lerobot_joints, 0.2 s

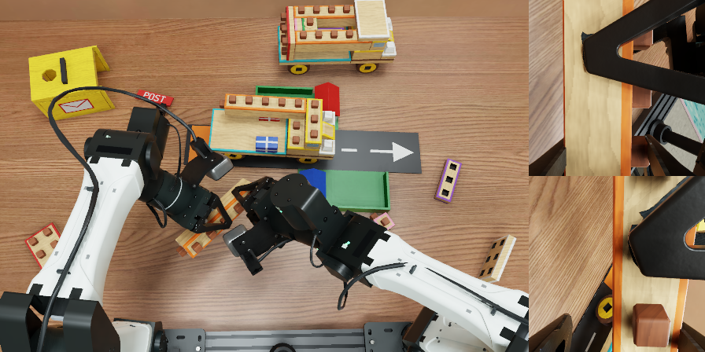R joints 51 79 45 -4 -5 -82, 239 66 157, 44 66 -61, 49 40 77, 58. L joints -7 86 66 -77 41 32, 210 112 172, -18 -63 -75, -53 -58 61, 43. Camera 18 44 908, 34 -2 -94, -3 -100 1
{"right_j1.pos": 51.4, "right_j2.pos": 79.4, "right_j3.pos": 44.7, "right_j4.pos": -4.1, "right_j5.pos": -4.9, "right_j6.pos": -82.3, "right_grip.pos": 62, "left_j1.pos": -6.7, "left_j2.pos": 86.3, "left_j3.pos": 65.8, "left_j4.pos": -77.3, "left_j5.pos": 40.5, "left_j6.pos": 32.0, "left_grip.pos": 45}

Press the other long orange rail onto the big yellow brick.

{"right_j1.pos": 51.6, "right_j2.pos": 79.4, "right_j3.pos": 45.8, "right_j4.pos": -3.4, "right_j5.pos": -4.8, "right_j6.pos": -82.0, "right_grip.pos": 62, "left_j1.pos": -6.7, "left_j2.pos": 86.3, "left_j3.pos": 65.8, "left_j4.pos": -77.3, "left_j5.pos": 40.5, "left_j6.pos": 32.2, "left_grip.pos": 31}
